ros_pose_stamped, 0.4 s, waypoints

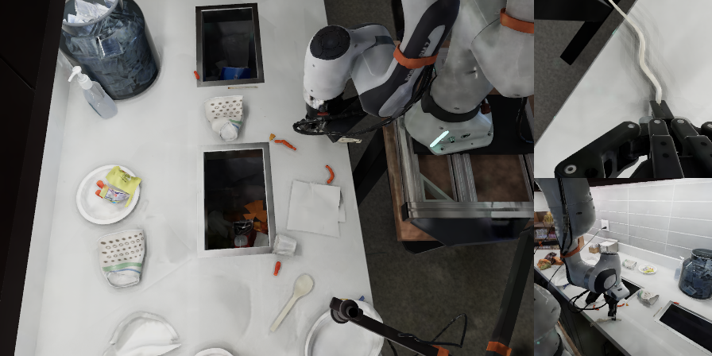R 297 14 14, -6 -5 -100, 76 64 -8, 3. Camera 431 499 904, 0 -36 -93, -100 0 0
pose: {position: {x: 0.2974, y: 0.0140, z: 0.0141}, orientation: {x: -0.420, y: -0.907, z: 0.038, w: 0.017}}
gripper: {position: 0.0033}

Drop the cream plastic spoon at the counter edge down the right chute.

pose: {position: {x: 0.3075, y: 0.0048, z: 0.0587}, orientation: {x: -0.420, y: -0.907, z: 0.038, w: 0.017}}
gripper: {position: 0.0003}
